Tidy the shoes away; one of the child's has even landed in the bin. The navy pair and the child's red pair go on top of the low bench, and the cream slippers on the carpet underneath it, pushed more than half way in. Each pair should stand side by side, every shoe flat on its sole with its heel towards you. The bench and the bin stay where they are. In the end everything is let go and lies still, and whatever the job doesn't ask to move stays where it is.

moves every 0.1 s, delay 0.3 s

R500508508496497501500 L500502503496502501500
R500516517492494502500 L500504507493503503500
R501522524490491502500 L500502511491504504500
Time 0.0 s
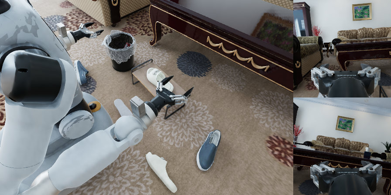C555 R541617355572492569567483428102e417622249 L428639488569505572572506431101e306621376

R501525526489489503500e540501487 L502503512489505504500
R502519519491492502500e532500490 L501500510493503503500
R501518519491492502500 L501501510493503503500
R500524524488490503500 L502506511489504505500
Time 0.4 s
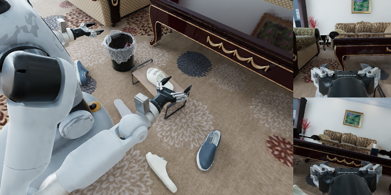C555 R541624363565503576575478437102e425623246 L428642491572517567568499427101e305619381

R501516518491493502500 L501501512493502504500
R501516518492493502500 L502501512493502503500
R500524524489490503500 L503509512488504504500
R502515517492493501500 L502502512493503503500
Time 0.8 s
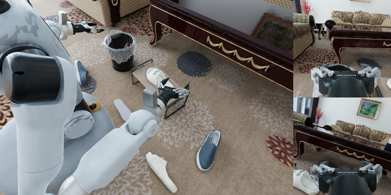C555 R541632371555517582582473450102e439623244 L429644494574530560565493424101e303617390

R502515517492492501500 L503504512493502502500
R500524522488489503500 L505512512488504503500
R503524524487488502500 L506512517486505502500e501481545
R502524524487488502500 L506513518486504500500e500475546
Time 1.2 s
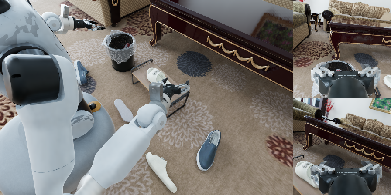C555 R541639379545529585588470464102e453623244 L430646498575541552562486423101e304616400

R502524523487488502500 L506518515487502500500
R502522523488488502500 L506520513487501500500
R503522521488488502500 L507518512487499500500e506480534
R503522520488487502500 L507516513488498501500e505474536
